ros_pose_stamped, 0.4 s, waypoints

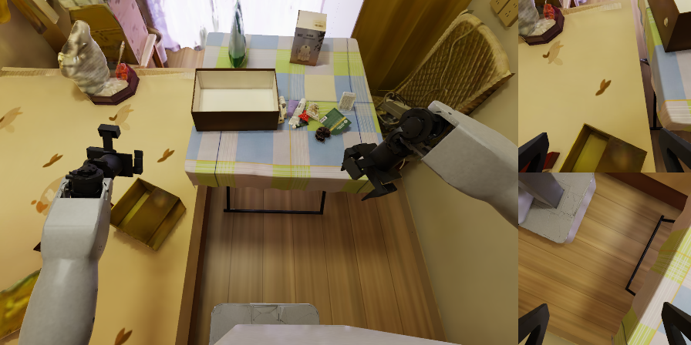R 446 -195 282, -14 31 -94, 91 42 1, 89. L 563 444 215, 78 8 -62, -1 -99 -15, 89. Base. Head 0 62. Camera 159 61 860, 47 -2 -88, 1 -100 2
right_pose: {position: {x: 0.4456, y: -0.1953, z: 0.2819}, orientation: {x: -0.531, y: -0.830, z: -0.096, w: 0.144}}
right_gripper: {position: 0.0891}
left_pose: {position: {x: 0.5632, y: 0.4437, z: 0.2146}, orientation: {x: -0.899, y: 0.038, z: -0.433, w: 0.063}}
left_gripper: {position: 0.0893}
base: {forward: 0.0000, left: 0.0000, turn_left: 0.000}
head: {pan: 0.000, tilt: 1.083}

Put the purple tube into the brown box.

right_pose: {position: {x: 0.4458, y: -0.1944, z: 0.2821}, orientation: {x: -0.531, y: -0.829, z: -0.098, w: 0.147}}
left_pose: {position: {x: 0.5633, y: 0.4439, z: 0.2147}, orientation: {x: -0.898, y: 0.039, z: -0.433, w: 0.062}}
base: {forward: 0.0205, left: -0.0005, turn_left: 0.000}
